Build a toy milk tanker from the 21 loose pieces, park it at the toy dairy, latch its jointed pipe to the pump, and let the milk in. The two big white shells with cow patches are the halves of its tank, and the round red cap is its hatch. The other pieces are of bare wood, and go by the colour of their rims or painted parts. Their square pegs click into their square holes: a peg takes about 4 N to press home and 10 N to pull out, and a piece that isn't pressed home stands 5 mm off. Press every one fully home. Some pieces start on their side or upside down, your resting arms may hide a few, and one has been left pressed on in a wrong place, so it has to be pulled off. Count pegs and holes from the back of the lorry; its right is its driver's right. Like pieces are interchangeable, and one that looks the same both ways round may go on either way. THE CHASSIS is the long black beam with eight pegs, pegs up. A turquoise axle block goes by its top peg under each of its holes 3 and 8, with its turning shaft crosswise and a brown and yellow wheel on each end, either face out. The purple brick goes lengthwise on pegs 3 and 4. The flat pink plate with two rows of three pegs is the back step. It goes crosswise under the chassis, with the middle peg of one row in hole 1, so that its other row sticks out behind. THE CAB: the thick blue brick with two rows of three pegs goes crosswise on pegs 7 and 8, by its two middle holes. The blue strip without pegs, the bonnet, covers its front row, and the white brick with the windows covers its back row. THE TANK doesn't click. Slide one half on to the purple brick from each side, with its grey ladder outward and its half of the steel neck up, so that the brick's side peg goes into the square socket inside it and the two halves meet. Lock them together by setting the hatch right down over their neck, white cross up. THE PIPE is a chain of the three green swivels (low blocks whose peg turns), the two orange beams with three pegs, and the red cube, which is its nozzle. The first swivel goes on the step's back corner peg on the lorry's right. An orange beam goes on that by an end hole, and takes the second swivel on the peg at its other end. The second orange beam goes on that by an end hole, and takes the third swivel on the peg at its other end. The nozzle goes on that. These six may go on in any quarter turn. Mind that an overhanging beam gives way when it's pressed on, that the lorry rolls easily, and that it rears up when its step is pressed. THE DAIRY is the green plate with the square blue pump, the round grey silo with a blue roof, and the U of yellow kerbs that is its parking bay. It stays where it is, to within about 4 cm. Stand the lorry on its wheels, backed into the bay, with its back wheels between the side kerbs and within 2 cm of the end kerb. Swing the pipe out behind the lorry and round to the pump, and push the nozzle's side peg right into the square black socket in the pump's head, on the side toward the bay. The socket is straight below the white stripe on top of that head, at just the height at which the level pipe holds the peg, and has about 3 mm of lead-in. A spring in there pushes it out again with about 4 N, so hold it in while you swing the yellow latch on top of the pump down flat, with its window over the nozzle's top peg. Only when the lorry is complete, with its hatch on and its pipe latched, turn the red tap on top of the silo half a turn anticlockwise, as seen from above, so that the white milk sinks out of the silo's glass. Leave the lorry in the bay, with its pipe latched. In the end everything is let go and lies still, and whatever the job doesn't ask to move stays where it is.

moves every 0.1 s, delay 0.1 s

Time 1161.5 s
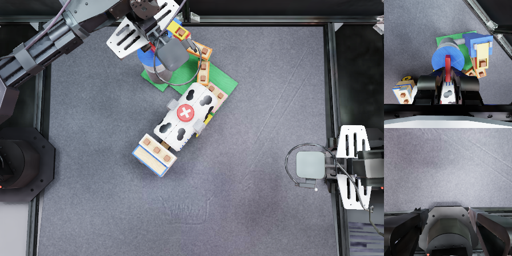C583 R574663247496600502499502400053 L477661314498600500561501579010

R505507498500499496500 L501487497502453497491
R505506497500498496500 L501488498501453497491
R505507497500499496500 L502488497501453497491
R505507497500499496500 L502488497501452497491
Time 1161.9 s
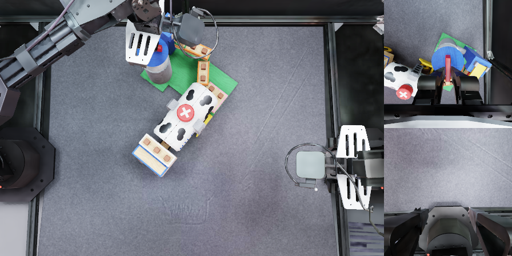C583 R574663247496600502499502400053 L478661315498600500501500600010

R504506497500498497500 L502488497501453497491
R505506497500499496500 L501488497501453498491
R505507497500498496500 L501487497502453498491
R504506498500499496500 L502489497502453498491
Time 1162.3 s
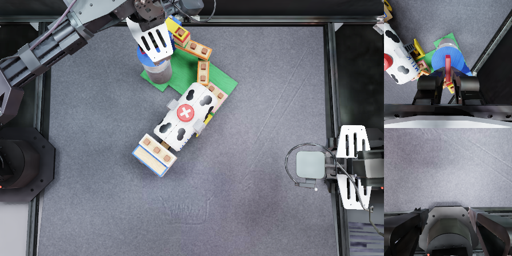C583 R574663247496600502499502400053 L478661315497600500441499581010

R505507497500498496500 L501488498502461498491
R505506498500499496500 L501487498502470498491
R505507497500499496500 L502488497501484498491
R504506497500499496500 L502487497501493498490
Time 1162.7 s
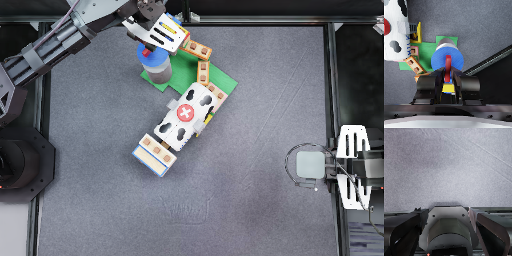C583 R574663247496600502499502400053 L478661315496600500414497551011

R505506497500498496500 L501487498501497497490
R505506497500498496500 L501488498501498497490
R504506497500498497500 L502487497501499497490
R505506497500499496500 L502488497501499497490
R505506497500499496500 L503489496501499497490
R505506497500498496500 L502488498502499497490
R505506497500498496500 L502488497501498497490
R505507497500499496500 L502488497501498497490
R504507498500499496500 L502489498501498497490
R504506497500498496500 L502487498502499497490
R505506497500498496500 L502488497502499497490
R505506497500498496500 L502488498501498497490
R505507497500498496500 L502488498501499497490
R505506497500498496500 L502489498501499497534
R504506498500499496500 L502489497501499497534
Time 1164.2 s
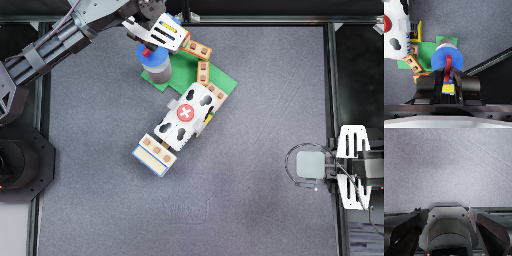C583 R574663248496600502499502400053 L478661315496600499413497550018

R505506498500499496500 L503488498502500497526
R504506497500499496500 L503487498502500497508
R504506497500498496500 L503487499502500496500
R504507497500498496500 L504489498502500496500
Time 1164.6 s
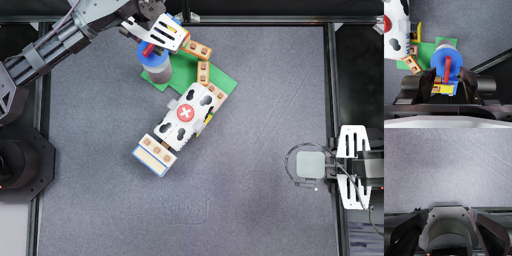C583 R575663248496600502499502400053 L477661315495600499413496549045

R504506497500499496500 L504488498502500496500
R505506497500499496500 L504488498502501497500
R505506497500498496500 L503487499502501497500
R505507497500498496500 L503489499502501496500
